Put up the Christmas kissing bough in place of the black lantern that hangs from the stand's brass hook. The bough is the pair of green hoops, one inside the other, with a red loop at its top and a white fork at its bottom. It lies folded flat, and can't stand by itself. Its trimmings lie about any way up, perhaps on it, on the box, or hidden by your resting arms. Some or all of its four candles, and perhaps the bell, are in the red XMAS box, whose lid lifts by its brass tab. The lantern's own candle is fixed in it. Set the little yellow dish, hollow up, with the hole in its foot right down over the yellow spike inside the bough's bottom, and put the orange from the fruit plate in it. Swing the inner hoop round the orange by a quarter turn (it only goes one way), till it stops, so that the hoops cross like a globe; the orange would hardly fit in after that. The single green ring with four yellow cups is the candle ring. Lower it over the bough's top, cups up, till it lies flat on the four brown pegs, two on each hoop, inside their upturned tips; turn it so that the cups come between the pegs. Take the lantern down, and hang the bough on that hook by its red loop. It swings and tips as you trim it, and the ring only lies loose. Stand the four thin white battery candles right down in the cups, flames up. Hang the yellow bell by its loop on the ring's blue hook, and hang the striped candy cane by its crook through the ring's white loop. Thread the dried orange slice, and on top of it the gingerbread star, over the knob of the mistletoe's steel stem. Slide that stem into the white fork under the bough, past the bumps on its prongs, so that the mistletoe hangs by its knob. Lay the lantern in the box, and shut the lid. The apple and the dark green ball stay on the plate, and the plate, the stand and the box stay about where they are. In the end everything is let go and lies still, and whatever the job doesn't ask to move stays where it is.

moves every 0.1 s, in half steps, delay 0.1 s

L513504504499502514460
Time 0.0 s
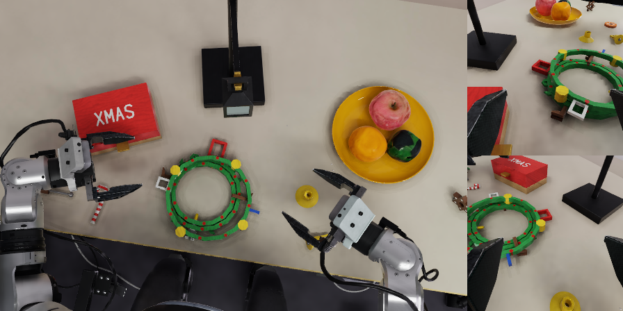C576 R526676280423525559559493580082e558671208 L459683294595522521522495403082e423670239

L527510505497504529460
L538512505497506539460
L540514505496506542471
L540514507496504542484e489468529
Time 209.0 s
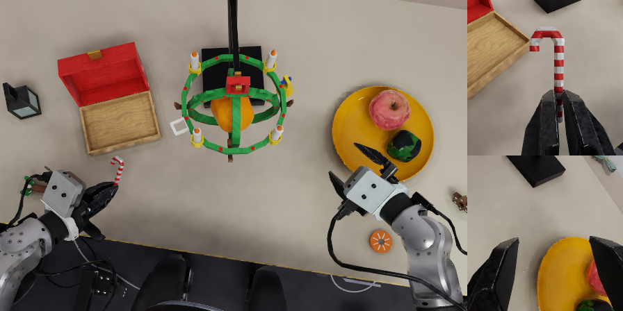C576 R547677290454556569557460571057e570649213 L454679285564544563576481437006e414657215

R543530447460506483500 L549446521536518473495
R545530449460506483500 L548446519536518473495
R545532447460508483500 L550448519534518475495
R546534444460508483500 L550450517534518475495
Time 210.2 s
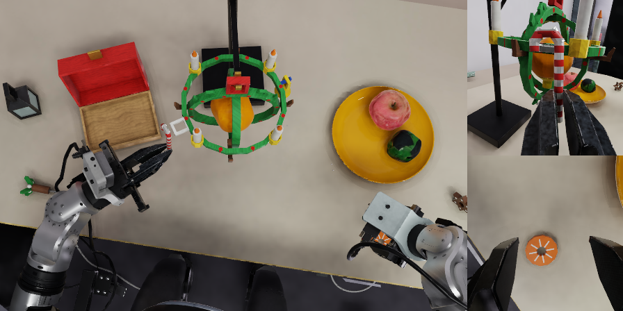C576 R564692266478595522556494583057e571637213 L478660295585482550549494413006e426675228

R527510479486504490500 L523484502513506492495
R527508481486504490500 L523480504514506489495
R525508481486504490500 L521482502513506492495
R523508483488506492500 L520482500513506493495
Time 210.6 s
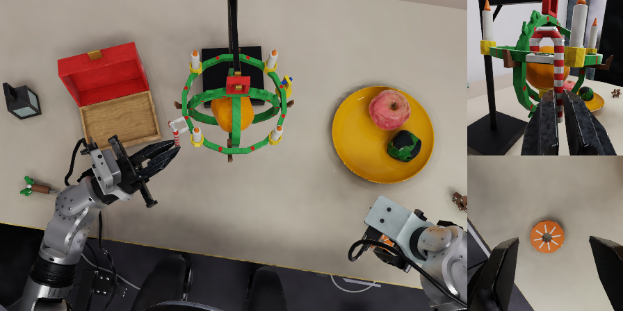C576 R566693264482597516556497583057e571638213 L480658296585476547547495412006e428677231

R521510482488506492500 L520484500513506493495
R521510482489506494500 L520482500513506492495
R520506486491504494500 L516484501511504494495
R517502491495504495500 L512486498507504497495
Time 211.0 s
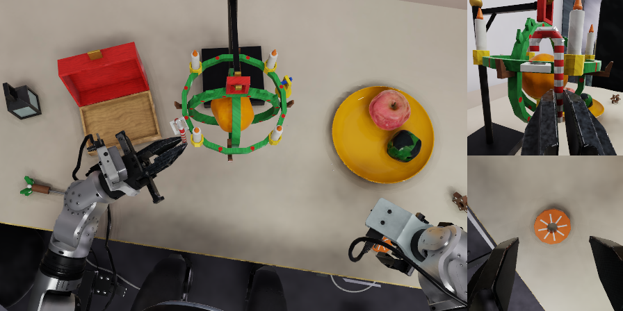C576 R567695261484598510556500583057e571638214 L483657296585471544545498411006e430678233

R513500495 L507488497506502497495
R511500496 L505486495506502497495
R511500496 L505486495506502497495
R511500496 L505486495506502499495
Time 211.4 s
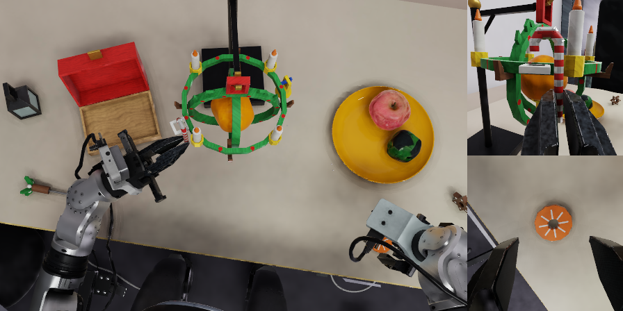C576 R568695261485598510557501582057e571638214 L483657296585470544545498411006e431678233

R510498498 L505488495
R508498500 L504492497
R504498501 L502496500
hold
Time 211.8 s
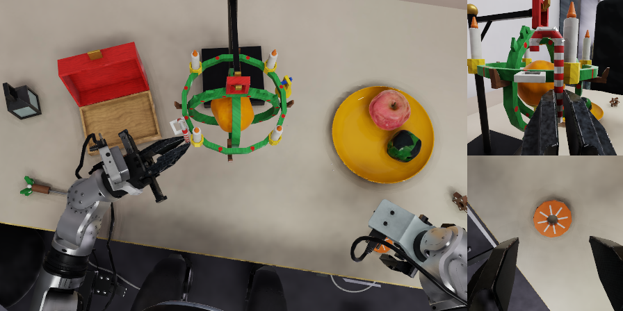C576 R569695261486599510558500582057e571638214 L484656296585469542544500410006e431678233

hold
hold
L496508503501498504495
L493518505501498508495
L491524506501498508495
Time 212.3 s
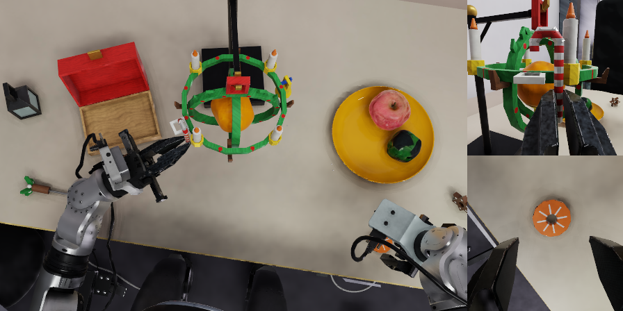C576 R569695261486599510558500582057e571638214 L484656296586470542545502410006e431678233

L493526503
L496522501
L498522500
L498518500
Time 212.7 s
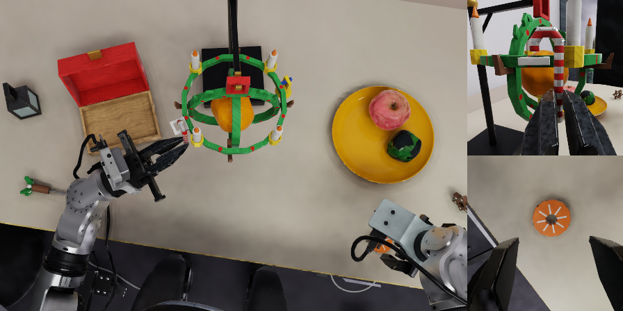C576 R569695261486599510558500582057e571638214 L483660297586471542545503411006e431679233

L498518500
L498518500
L498518500
L498512500
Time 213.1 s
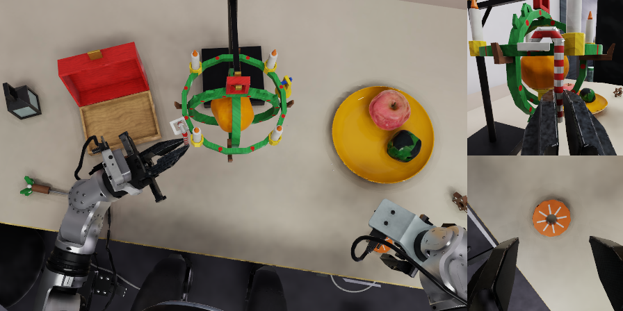C576 R569695261486599510558500582057e571638214 L483662297586472542545503411006e432679233

L498508500
L498504500
L498504500
L500504498
L500504498
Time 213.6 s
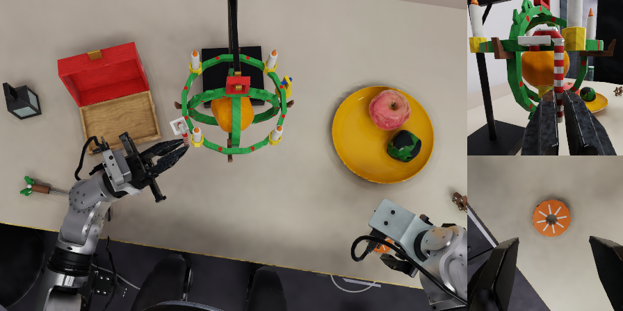C576 R569695261486599510558500582057e571638214 L483663297586472542545503411006e432679232

hold
hold
hold
L500500500500500500515
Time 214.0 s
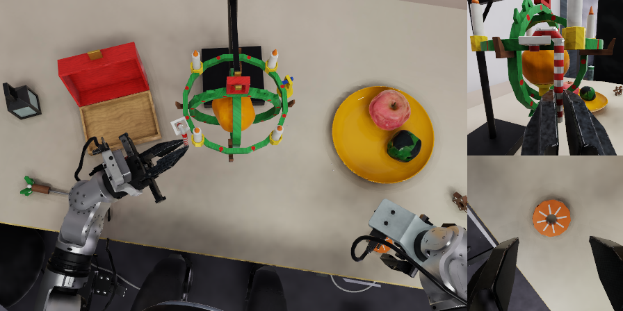C576 R569695261486599510558500582057e571638214 L483663297586472543545503411006e432679232

L500500500500500500515
L500500500500500500511
hold
hold
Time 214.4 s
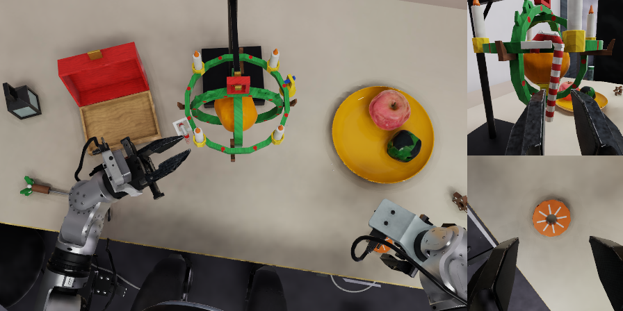C576 R569695261486599510558500582057e571638214 L483663297586472543545503411020e432679232

hold
hold
L475510488
L448518475
L452512481
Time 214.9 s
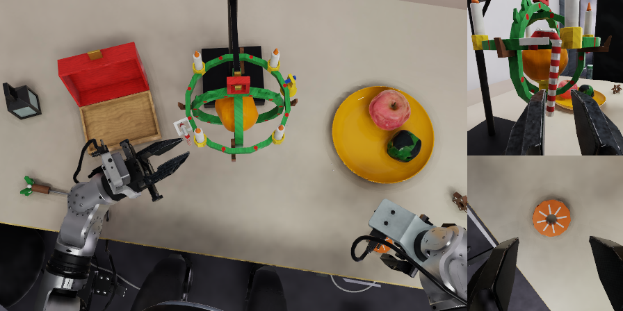C576 R569695261486599510558500582057e571638214 L478666294586473543545502411020e431679229

L446506494498486498540
L439512501492476501540
L432516509487464505526
L436510518485460505507
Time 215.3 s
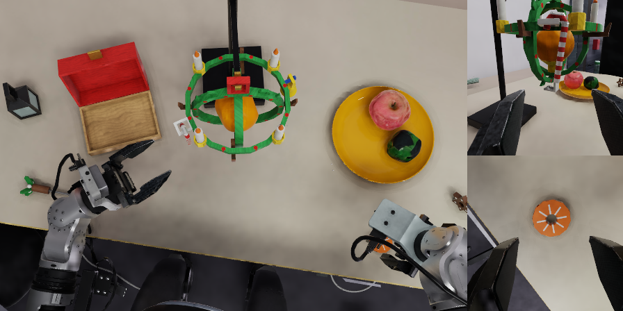C576 R569695261486599510558500582057e571638214 L468669294579478557558498418059e428677222

L437510524483458507500
L434514527483458507500
L428518530483458507500
L422522531481458508500
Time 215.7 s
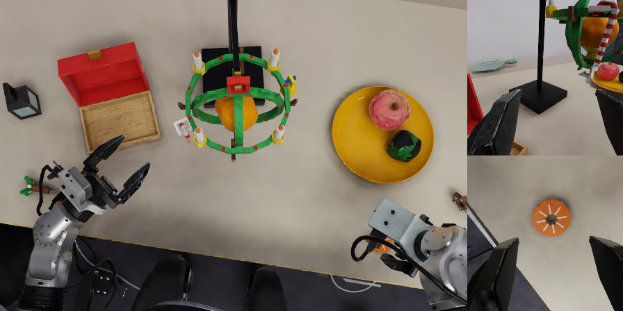C576 R569695261486599510558500582057e571638214 L457672298563488577576493436059e426675217

L418524530481458508500
L416526528481460508500
L437518520487472505500
L433522521487472505500e500500502
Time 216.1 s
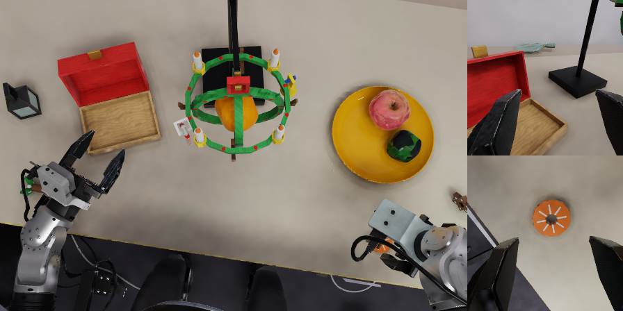C576 R569695261486599510558500582057e571638214 L446676302548498588587491452059e425674216

L425526522487470505500e501502506
L433524521487472507500
L433526521485472507500
L425526522485470507500
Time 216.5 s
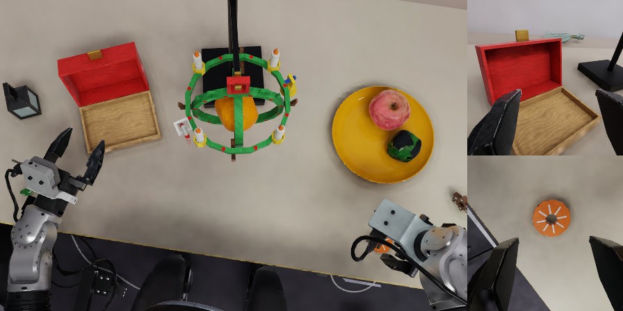C576 R569695261486599510558500582057e571638214 L436680305534505594594489467059e425674217

L432522519487474507500
L430524519487472507500
L425528522485468507500
L433524521487472507500
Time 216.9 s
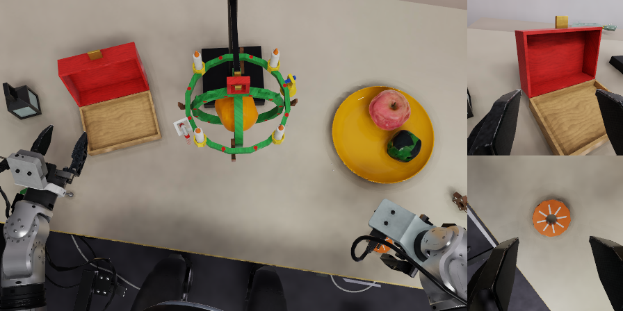C576 R569695261486599510558500582057e571638214 L424685310516515598598490485059e424674220

L430528519485468507500
L425530522481464510500
L440524515485472507500
L446526514485474507500
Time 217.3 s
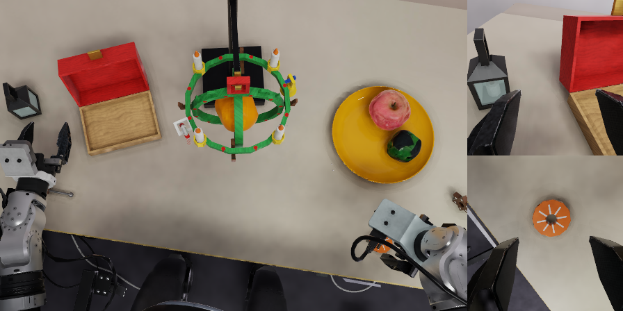C576 R569695261486599510558500582057e571638214 L415689313500523597600492502059e424674224

L450526514487474507500
L450524516487472507500
L463518507489480506500
L469514506491484506500
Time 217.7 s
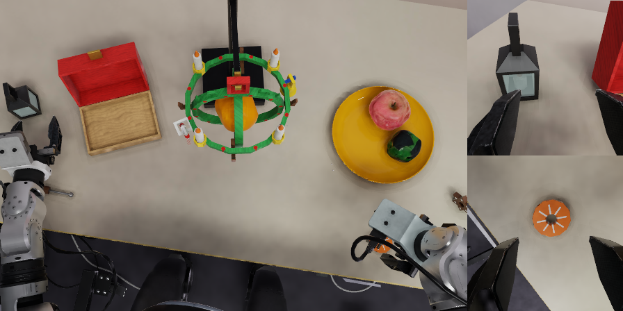C576 R569695261486599510558500582057e571638214 L409693316486529595598494517059e425675229

L471512506493486505500
L471510508493486505500
L472508505493488505500
L474508505493488505500
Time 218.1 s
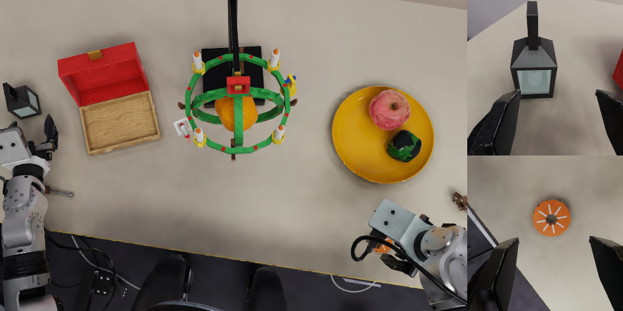C576 R569695261486599510558500582057e571638214 L405695317479533592597496524059e425675231

L476506504495488505500
L477506506495490505500
L479506506495490505500
L484504503496494503500
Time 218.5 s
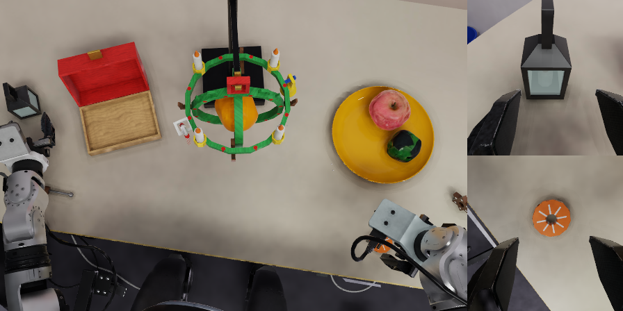C576 R569695261486599510558500582057e571638214 L403697318474535590596498528059e426675233

L488498500
L492496500
L492496500
L492494500
L492496500
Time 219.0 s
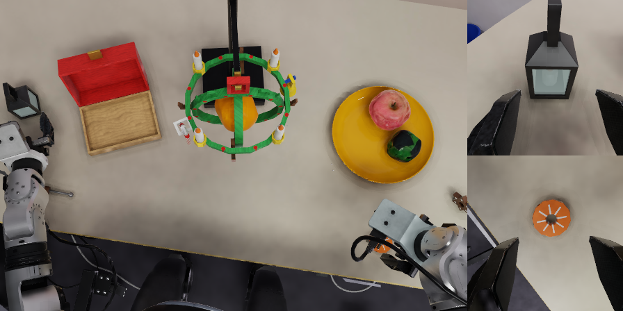C576 R569695261486599510558500582057e571638214 L402697318473535590596499529059e426675234

L494496501
L496498501
hold
hold
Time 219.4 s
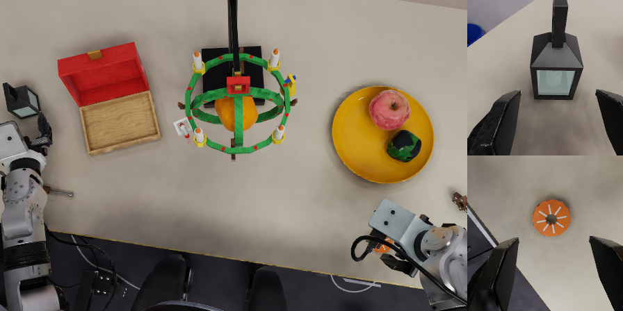C576 R569695261486599510558500582057e571638214 L402697318472535589595499530059e426674235

hold
R498518500500492500500 L495502517500502502500
R498532502500486500500 L489506530
R498538502500482500500 L488510533
R500534500498486500500 L490516524498502502500
R500528500500490500500 L491514518
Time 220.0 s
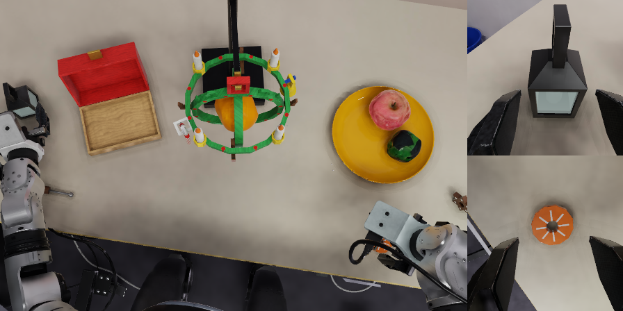C576 R568700261485598508550500586057e571641215 L400697324473534590596500529059e426673240

R498524500 L493512516
R498520500 L496510513
R498520498 L498508513
R496520499 L499508514
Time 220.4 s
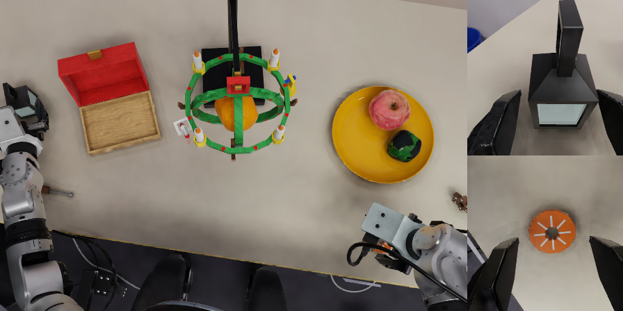C576 R568703262485598509549500587057e570643215 L399699326473534590596500529059e427672244

R496520499 L497508515
R496516499 L498508511
R498510498498498500460 L499506506498502502460
R498506498498498500460 L503502504498502502460
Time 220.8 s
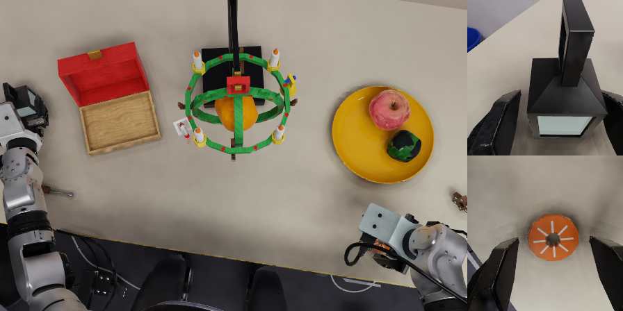C576 R568705262485599508549500587044e570645216 L398700328473535590596500529046e428671246

R498504498498498500460 L505500503500502502460
R498504498500498500462 L505498503500502502460
R496504499500498502462 L505498503500502502460
R496504499500500502462 L504500501500502500460
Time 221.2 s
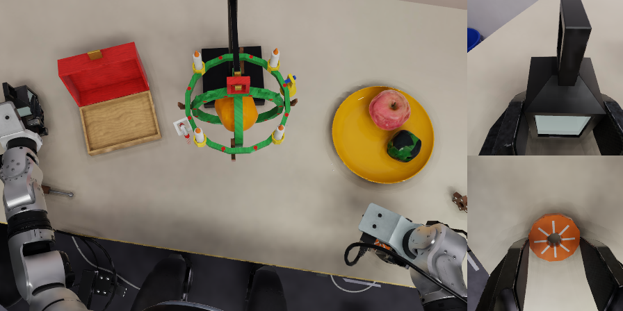C576 R568705262485599508548500588040e570645216 L398700328473535590596501528042e428671247

R498504498
R498504498
R498504498
R498504498
R498504498
R500504498
R500504498
R500504498
R498504498
R498504498
R498504498
R498504498
R500504498
R500504498 L500472500
R498504498 L500444500500498498490
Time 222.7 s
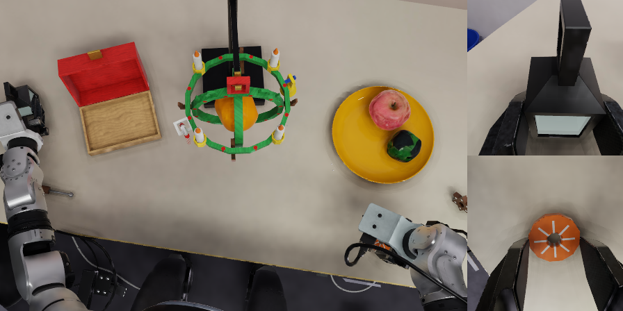C576 R568705262485599509548500588040e570645216 L398699328474535590596502528042e427670246

R498504498 L501448496495488487490
R498504498 L505464493491480475490
R500504498 L508484488486474468490
R500504498 L510488490485472466490
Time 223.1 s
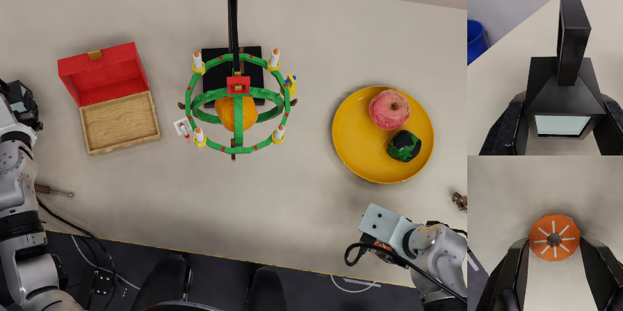C576 R568705262485599509548500588040e570645216 L398692326469543585593494537042e426669246

L514490489485472466490
R498504498 L518498488485472466490
R498504498 L520496486485474466490
R498504498 L520496488485474466490
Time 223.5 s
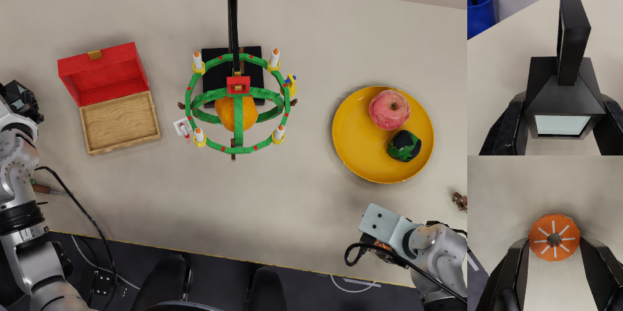C576 R568705262485599509548500588040e570645216 L401690324463557573580480556042e429668251

L522494486485474466490
R500504498 L524496485485474464490
R500504498 L525496483483474465490
R498504498 L527496483483476465490
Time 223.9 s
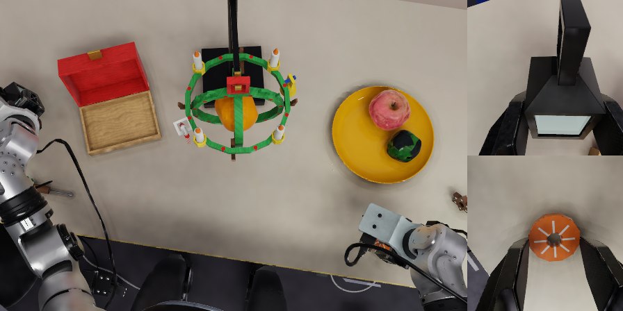C576 R568705262485599509548500588040e570645216 L403688322464569563566472569042e433667257

R498504498 L532496484483476466490
R498504498 L534496483485478466490
R500504498 L536496485485478466490
R500504498 L538494485486478468490
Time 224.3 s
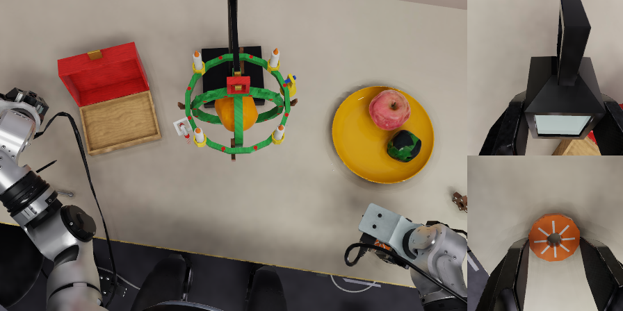C576 R568705262485599509548500588040e570645216 L408687318470582549544466583042e439663263

R498504498 L540496486484476468490
R498504498 L542496486486476468490
L544496488486476468490
R500504498 L547496491486478468490e554456537
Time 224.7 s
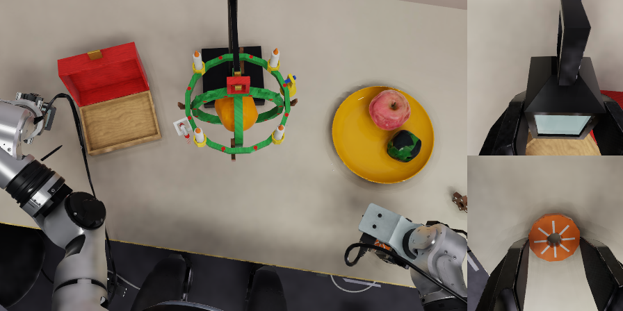C576 R568705262485599509548500588040e570645216 L414686316480590539526466590042e444659267

L545500489484476470490
R498504498 L544508486480476471490
R498504498 L549510491481476473490
R498504498 L552506496483476473490
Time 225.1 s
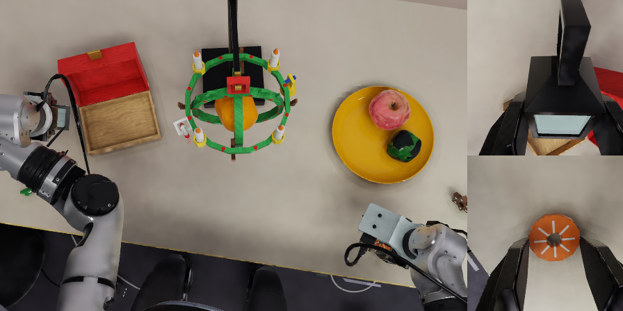C576 R568705262485599509548500588040e570645216 L422686314493595529503471596042e451653272

L555508502485478472490
R498504498 L560506507487478472490
L566508514487480472490
R498504498 L569508520487480472490
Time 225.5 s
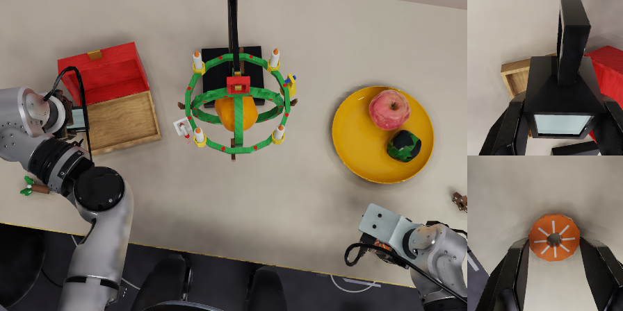C576 R568705262485599509548500588040e570645216 L432690314510598519479483596042e456648274

L569508522489482474490
R498504498 L568506524492484477490e515474505
R498504498 L557502522495490483490e513472504
L545500520494494489490
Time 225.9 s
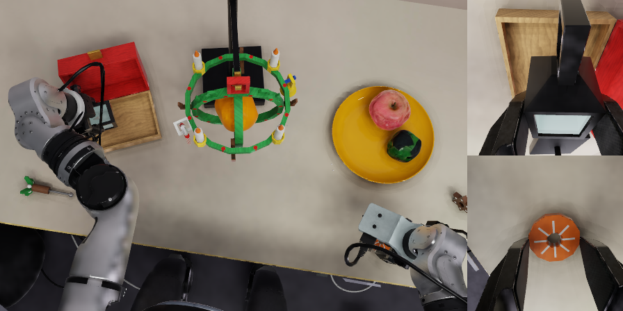C576 R568705262485599509548500588040e570645216 L442692316523596516466493594042e458646274

L534502516495496493490
L532494518499498494490
L528492517501500496490
R500504498 L526492518502502498490
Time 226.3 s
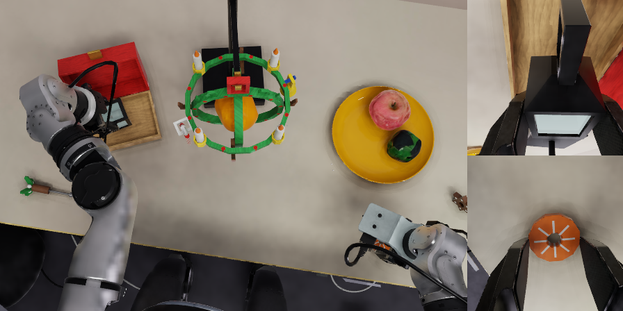C576 R568705262485599509548500588040e570645216 L446694317529595513458500591042e457644274

L526490518502504498490e500480502
L523492516502504498490e500480502
L523492514500504500490
R498502498 L521492512502506502490
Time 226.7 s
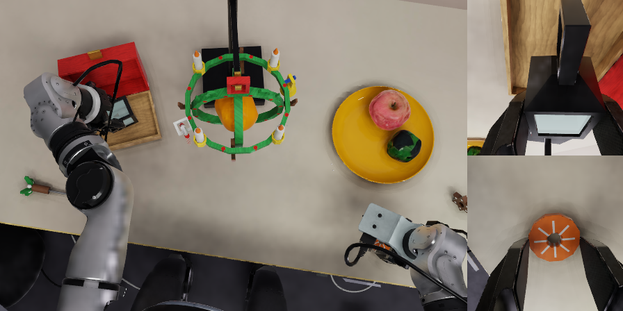C576 R568705262485599509548500588040e570645216 L448695318533594513456503590042e457643275

R498504498 L515488513505506503490
R498504498 L510486512505508505490
L510484512505508505490
L508484511505508505490
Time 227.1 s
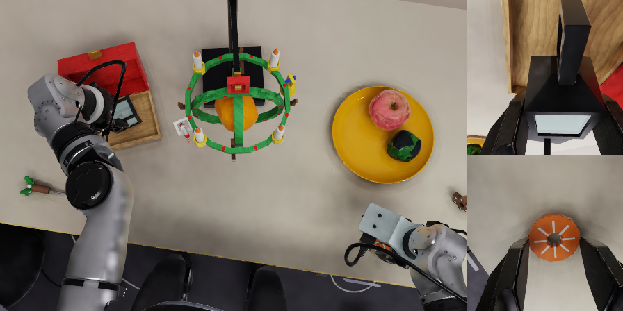C576 R568705262485598509548500588040e570645216 L449695318533593513455503589042e457643275

L508484511505508505490
L506488509503508506490
R500504498 L503494506503506504490
R500504498 L503496504
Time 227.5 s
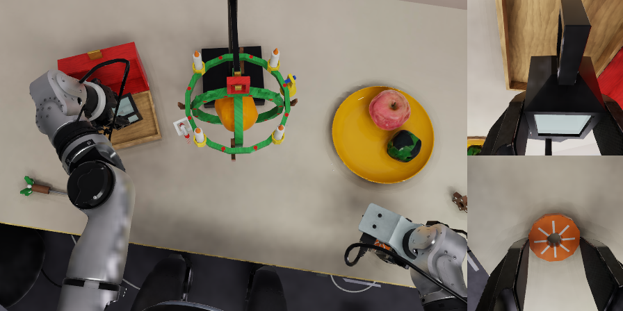C576 R568705262485599509548500588040e570645216 L450694320532594514458500591042e458643275

R498504498
R498504498
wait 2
R498502498
R498504498 L500512500498500498490
R498504498 L500522500497498496490
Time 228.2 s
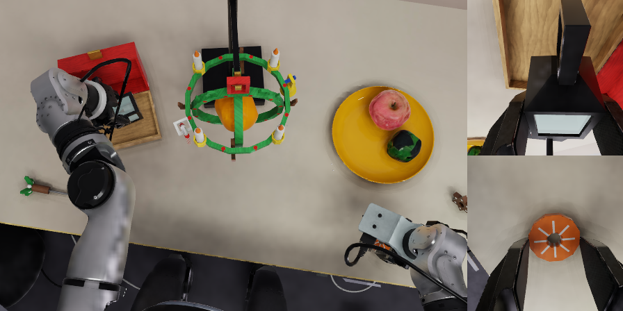C576 R568705262485598509548500588040e570645216 L450694320531594514459500591042e457643274

L502524500
L502522500
L502518500
L502518500
